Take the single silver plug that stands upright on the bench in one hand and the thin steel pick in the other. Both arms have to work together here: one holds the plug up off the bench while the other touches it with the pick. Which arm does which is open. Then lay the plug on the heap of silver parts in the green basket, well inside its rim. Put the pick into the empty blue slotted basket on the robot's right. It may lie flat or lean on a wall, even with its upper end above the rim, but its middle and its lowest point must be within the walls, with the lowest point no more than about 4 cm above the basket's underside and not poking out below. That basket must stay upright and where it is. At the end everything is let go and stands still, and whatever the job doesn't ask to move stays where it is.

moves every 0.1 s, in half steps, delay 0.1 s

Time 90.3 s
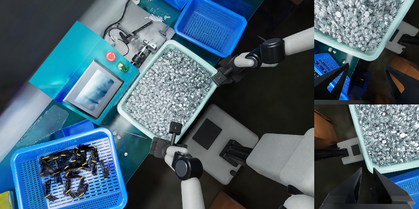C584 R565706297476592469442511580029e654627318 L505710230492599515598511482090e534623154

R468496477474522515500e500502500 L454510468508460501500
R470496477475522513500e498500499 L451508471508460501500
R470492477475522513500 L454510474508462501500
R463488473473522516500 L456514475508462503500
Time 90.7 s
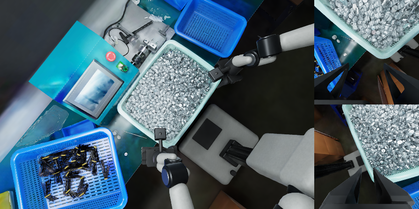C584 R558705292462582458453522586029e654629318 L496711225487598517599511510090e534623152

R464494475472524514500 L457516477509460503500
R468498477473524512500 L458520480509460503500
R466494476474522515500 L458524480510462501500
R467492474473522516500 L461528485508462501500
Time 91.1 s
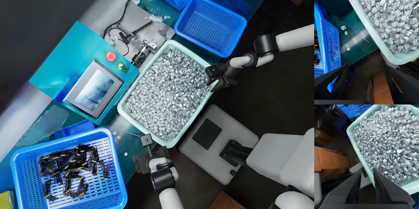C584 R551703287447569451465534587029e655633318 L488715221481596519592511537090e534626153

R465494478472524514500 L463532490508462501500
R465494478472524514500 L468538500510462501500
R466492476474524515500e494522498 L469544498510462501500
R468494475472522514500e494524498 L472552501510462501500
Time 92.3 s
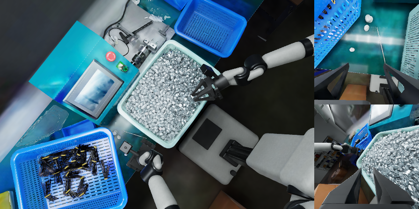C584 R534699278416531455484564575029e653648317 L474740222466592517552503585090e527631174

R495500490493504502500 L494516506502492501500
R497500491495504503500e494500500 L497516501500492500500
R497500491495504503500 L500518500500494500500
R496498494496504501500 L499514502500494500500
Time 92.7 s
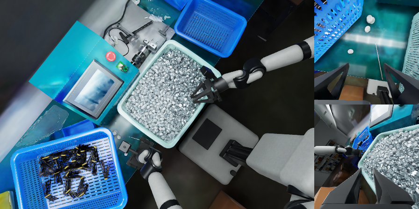C584 R534699276415528456485567572029e652649317 L473743223465592517549503587090e526633178

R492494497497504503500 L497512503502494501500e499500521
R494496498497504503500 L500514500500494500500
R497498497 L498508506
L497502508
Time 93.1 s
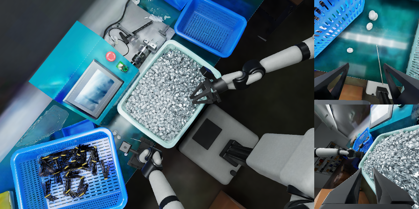C584 R533698276414526457485568572029e652650317 L473745223464592515546503589090e526633180

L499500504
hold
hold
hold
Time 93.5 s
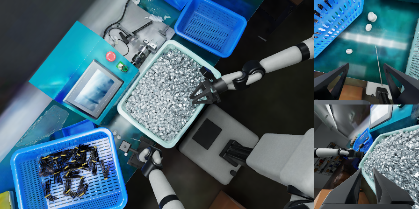C584 R533698276413526457485568572029e652650317 L473745223464592516546503589090e526633181

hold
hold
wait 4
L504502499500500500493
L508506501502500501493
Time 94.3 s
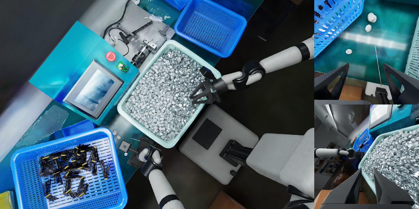C584 R533698276413526458486568572029e652650317 L472745224463592516545503589086e526634181

L511508499
L512506496
L510506495e501492511
L511506493e502490513
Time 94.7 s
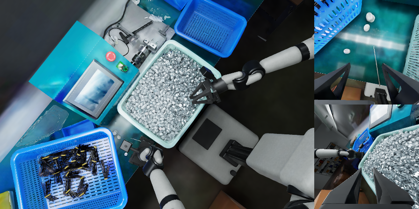C584 R533698276413526458486568572029e652650317 L474746223463592516544502590082e526634181

L512504502
L503496511
L506500506
L514506503
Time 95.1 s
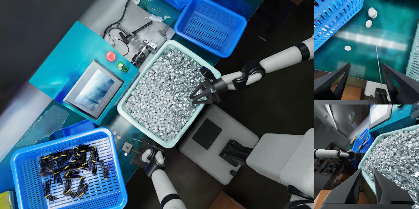C584 R533698276413526458486568572029e652650317 L475746223463591516544502590082e526633182

L516508501501500498500
L512506496
L512508496
L515510494e501496509
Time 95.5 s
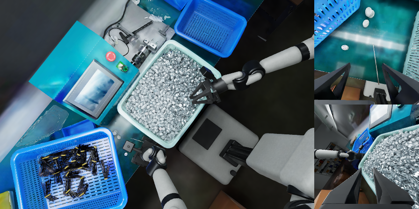C584 R533698276413526458486568572029e652650317 L476746225463591517544501590082e526633182

L519512494e501496509
L512506502
L504498508
L507502504
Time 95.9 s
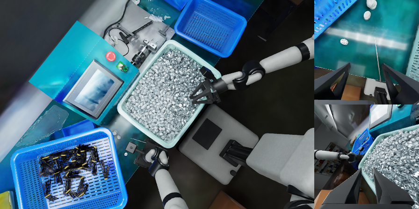C584 R533698276413526458486568572029e652650317 L479748223463592515543502590082e526633182

L512506502
L510504501
L509506499
L508508496
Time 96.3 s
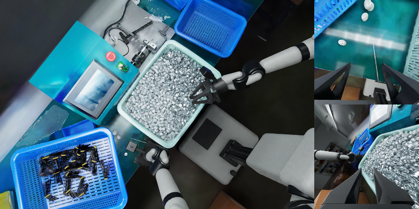C584 R533698276413526458486568572029e652650317 L479748224463591517544501590082e526633182

L508512496
L506512496
L505512497
L501510498
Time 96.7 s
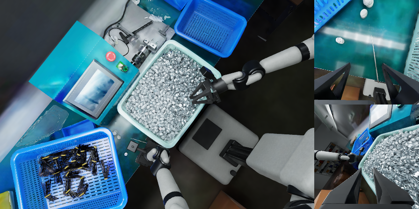C584 R533698276413526458486568572029e652650317 L480750224463592517544501590082e526634183

L501510498
L502510501
L502508501
L500500500
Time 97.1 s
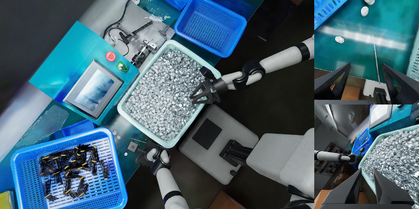C584 R533698276413526458486568572029e652650317 L480751223463592516543502590082e526635183

L500500500500500500500
L500498500
hold
L502502501500500500460
L501504498500500500460
L500502500500502500460
L502502501500502500460
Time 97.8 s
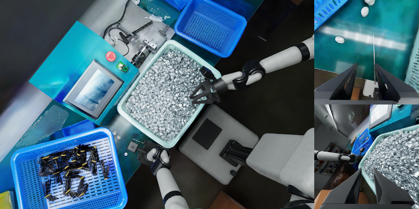C584 R533698276413526458486568572029e652650317 L480751224463592516543501590032e526635183

L501502498500500500469
L501502498500502500486
hold
hold
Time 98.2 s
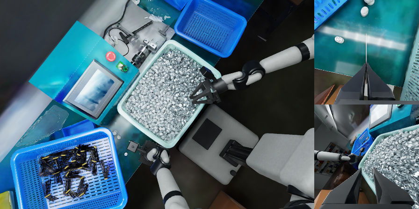C584 R533698276413526458486568572029e652651317 L480751224463591516543501590002e526634183

hold
R495498496497502501500 L491476491
R489496494495504503500 L479454480
R484494490492506504500 L482440485511510499499
R481492487491508503500 L495444496524520498499
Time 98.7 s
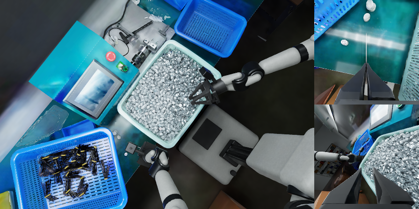C584 R531697275412523459486570570029e651653316 L477744223463591521546498589002e527630180

R479490487491508503500 L516446503527526496499
R478490484490508505500 L521440507527526496499
R477492486490508505500 L521432518526526498499
R479494487491508503500 L522426522527524501499
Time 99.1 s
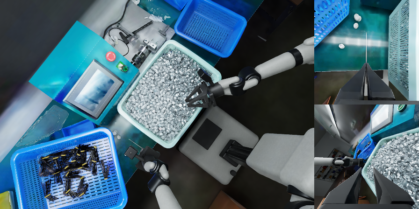C584 R526695272409517463487574566029e648657315 L482733225473586544561480576002e530621172

R486496491493506502500 L520446515519516500499
R486496491493504502500 L522450516517514499499
R485496493493506502500 L530446523520518498499
R484496492492506504500 L532444525520518498499
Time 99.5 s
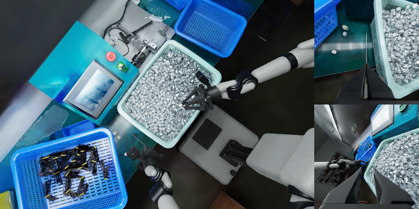C584 R523694270407514466488577563029e646661314 L488723230481578559570468564002e534614166

R484494490492506504500 L528444524517518499499
R484496492493506502500e485512495 L533444528519520500499
R485494493493506502500e484508497 L534446530520518498499
R484494492493506502500 L536448531520518498499
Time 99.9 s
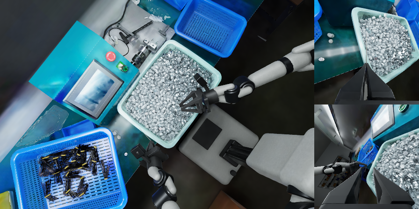C584 R521693268406510469489580559029e644665313 L494712236491570571577460550002e538610162

R481488494494506504500 L539448534520518498499
R482492492494506504500 L537452534520518498499
R484496492492506504500 L539456536520518498499e508498484
R484498490493506502500 L538460538520518498499e504502487
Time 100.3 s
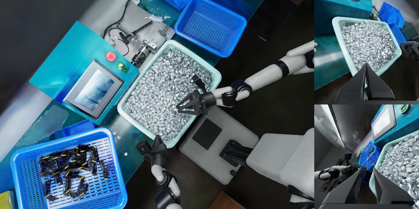C584 R517691266404506472489583555029e641668311 L501703242501560580581453534002e540608160

R486496491495504503500 L533464539520516498499
R491496495 L522480522511510499499
R492498497497504501500 L516486520509510499499
R492498497 L518484523511510499499
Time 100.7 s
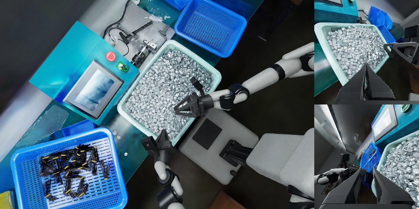C584 R515690265403504475489584553029e639671310 L506698247509552585583449522002e540608159

R493498496497502501500e487496500 L517486525511508499499
R494500498497502501500e489492503 L516490520508508501499
R494496500 L516490520508508501499
R491490501499502504500 L513490517506506500499
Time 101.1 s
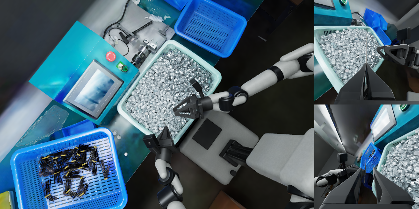C584 R514691264403503476490585552029e638671309 L508696250513547587584448516002e540608159

R494494498 L513492517506506500499
R496498499 L513490517506506500499
R496498499 L513490517504506499499
R496498501499502502500 L512492515504506499499
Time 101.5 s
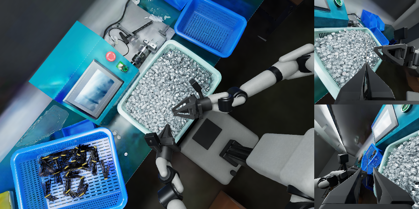C584 R513690263403502477490585551029e637672309 L509696252515545588584447513002e539609160

L511494512504506499499
Re494490504 L506496508
Re496488507 L503496505
L504494508
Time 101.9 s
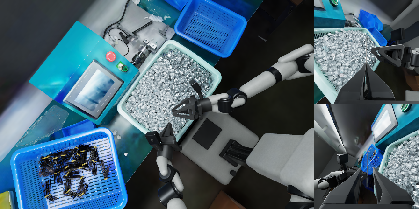C584 R513691263403502477490586550029e636672309 L511695253517543588584446510002e539609160

R496494505 L503496505
R499496504 L501496504
hold
hold
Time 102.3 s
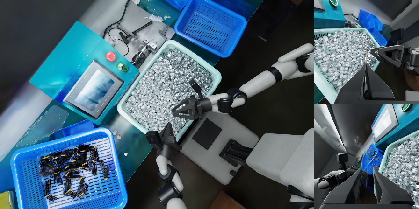C584 R513690263403501477489586551029e636671309 L511695254518543588584446509002e539609160

hold
hold
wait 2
R487500496
R475500494497502501500
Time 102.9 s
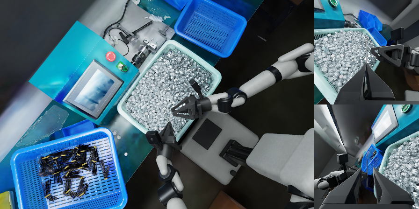C584 R512690264402501478490585551029e635671309 L511695254518543588584446509002e539609160

R473498491
R479496493
R481500500498504499500
R484502499
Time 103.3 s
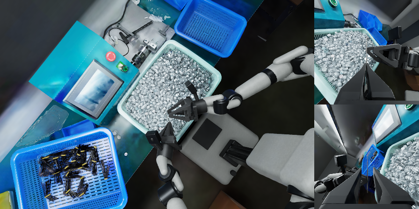C584 R508690262402500478489586550029e631673308 L511695254518543589584446509002e539609160

R485498499e481496500
R487498500e483492501
R489500496500502500500
R488498492
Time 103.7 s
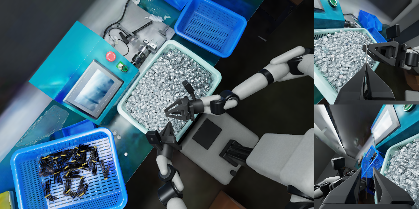C584 R505689263402500481490586550029e629673307 L511695254518543589584446509002e539609160

R494502494
R499504496500500500470
R501504498500500500470
R501502498500500500484e495494503
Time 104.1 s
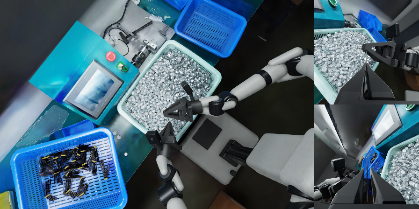C584 R504689262402499481490586549002e627673307 L511695254518543589584446509002e539609160

Re495492503
R501504496
R501504498
R501502498
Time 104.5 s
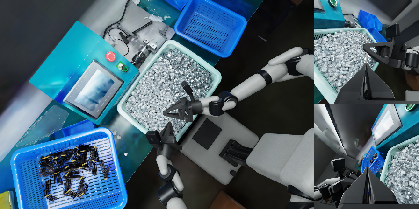C584 R504689262402499481490586549002e627672307 L511695254518543588584447509002e539609160

hold
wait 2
L500500500500500500514
L501500498500500500514
L500500500500500500511
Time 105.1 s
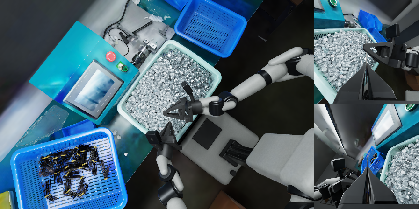C584 R504690262402500481490586549002e627672307 L511695254518543588584447509014e539609160

R498496499
R498496499
R499496502
hold
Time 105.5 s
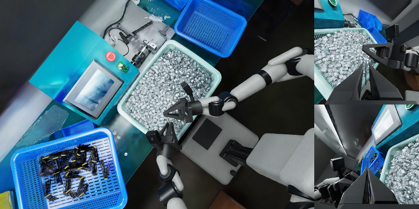C584 R504690262402500481490586549002e627672307 L511695254518543588584446509015e539609159

L494490475
L489480450
L475490447492508510520
L473512455484518518520
R501500498508498501498 L473522468482524523511
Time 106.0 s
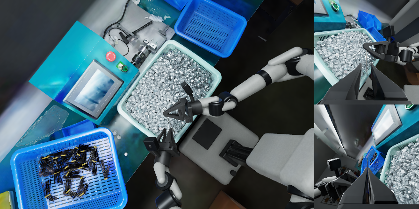C584 R504690262402500481490586549002e626672307 L507693246521547586588452505033e541607158

R503502497516496501498e490474511 L473522472482528523500
R503502497521494501498e489468515 L474522470480528523500
R504504501523494501498 L473522466480526523500
R501500503522494503498 L474522464482526523500
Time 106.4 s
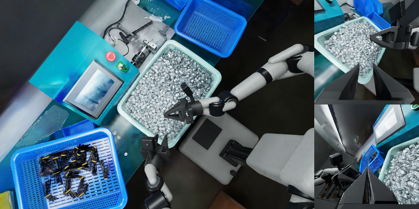C584 R504689261403500478487580558002e625668309 L502696241527561574594468492034e540606161

R505506497521494501498 L473526459482526523500
R508508496522494499498 L477528456480526521500
R507506498523494499498 L476524458482528521500
R504504499523494501498 L474524458482528523500
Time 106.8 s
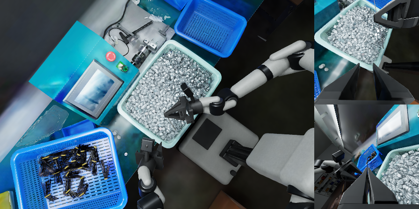C584 R505689260404502473483571568002e624664311 L497701233529574560596481478034e539606164

R504506501521496501498 L475526454482526523500
R506506500521496501498 L477526454482526523500
R507506498521494501498e491468509 L475528454480526523500
R506506500523494499498e491466509 L472528457482526523500
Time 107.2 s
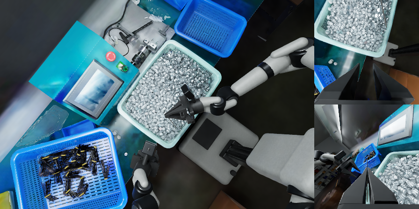C584 R506690259405506470479561577002e623661312 L492706224526586545592493461034e538606166

R503502503523496501498 L472528459482528523500e492508504
R504498501522496503498 L472530459481526525500e492510504
R509508499521494501498 L470532463484524524500
R509510499522494499498 L469534460482524523500
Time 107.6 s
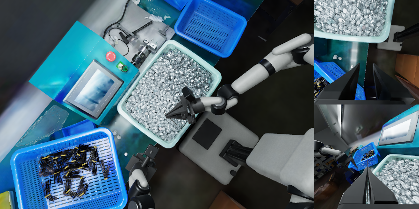C584 R507689259406508467475549584002e622656313 L486711217517594530583503444034e536607168

R508506503523496499498 L474536464482526523500
R508506501523496501498 L475538473482528523500
R508506501521494501498 L472538472482526523500
R508508501521494501498 L472540478482526523500
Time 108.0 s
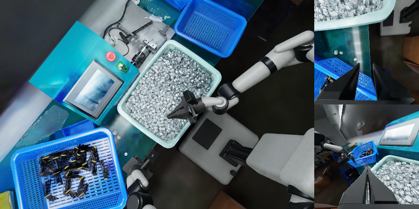C584 R508690258407512465471536589002e621652314 L480718212505599515570508429034e534609172

R508508503523496501498 L471542480482526523500
R508510501523496501498 L471544486482528523500e484526516
R509508499523494501498 L468546489480526523500e484530516
R508508501521494501498 L467546497482524521500
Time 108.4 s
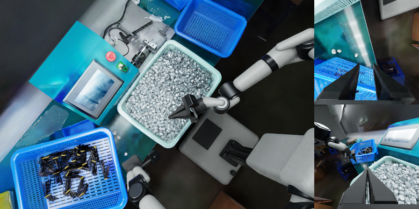C584 R510691258408516464467523592002e621649314 L474725209490599502554507416034e532613177

R508510501521496501498 L469550504482526523500
R509512503523496501498 L465550516484528524500
R510512501521496501498 L470550513483526520500
R506506502515498501498 L481536506489516513500
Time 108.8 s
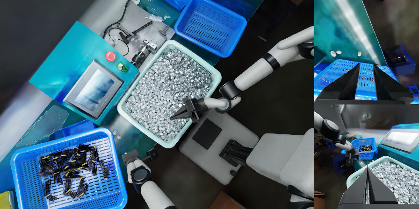C584 R511692258409520463464509593002e620646314 L467734212474597494536504407034e529619183

R504506501510498501498 L486528510492510510500e492528510
R504506499508498501498 L482524509493508508500e493528508
R504508499507498498498 L483524507494506506500
R504506501506498500498e508510503 L485522501494506506500
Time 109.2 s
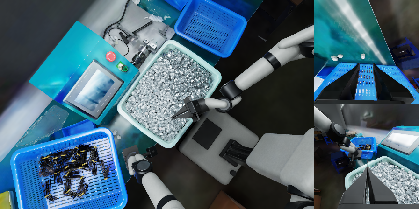C584 R512692258410522463463505593002e620645315 L465739214469595492530502405034e527624187

R504506501506498500498e510512501 L487516506496506505500
R504504501 L491512509498504506500
R503504497 L489508507498504506500
R501500498504500501498 L489508507
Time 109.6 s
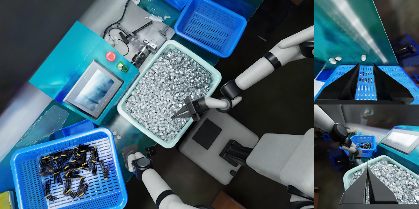C584 R512693258410523463463502593002e621645315 L463742215466594491527500404034e527627189

R503502499 L490508505499502504500
L490508505499504504500
R501500498502498501498e510514501 L492508506
Re508514501 L492504504
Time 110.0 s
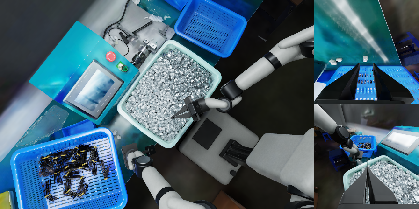C584 R512693258410524463462500592002e621646315 L462744216465593490525499403034e527628191

L495500503
L497500501
hold
hold
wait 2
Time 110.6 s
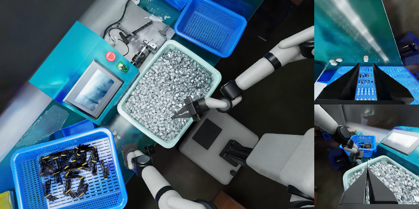C584 R512694258410524463462500592002e622647315 L462744216464593490525500403034e526629191

hold
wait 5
L490514499
L482528498
L488532498
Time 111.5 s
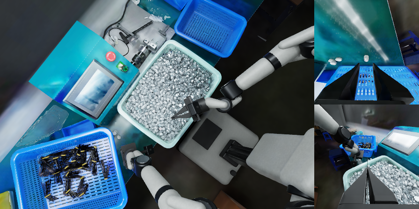C584 R512694258410524463462500592002e622647315 L458745216462592490526500403034e526632192

L501532503
L503522503
L499514502
L499506502500500500466
